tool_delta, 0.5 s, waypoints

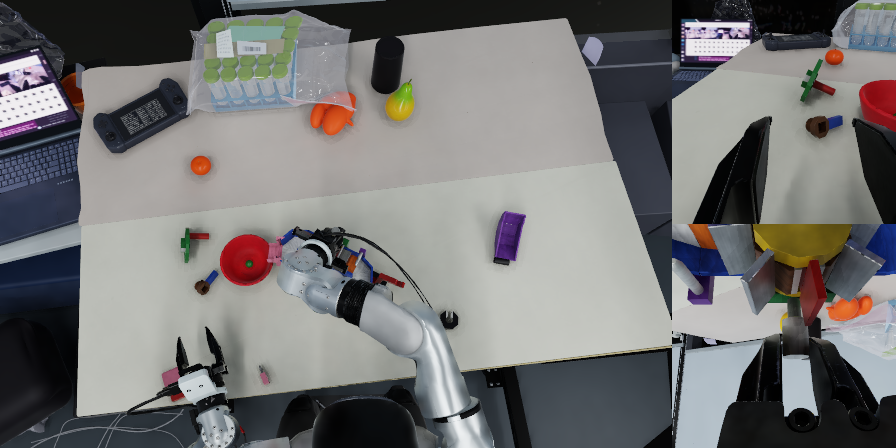R -9 860 310, 32 69 65, -90 1 43, 14. L -260 922 135, -36 5 93, 93 0 36, 44. Camera 1021, -1 93 36, 100 1 0

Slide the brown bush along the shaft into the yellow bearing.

R502500500500500500515 L500500500500500500501
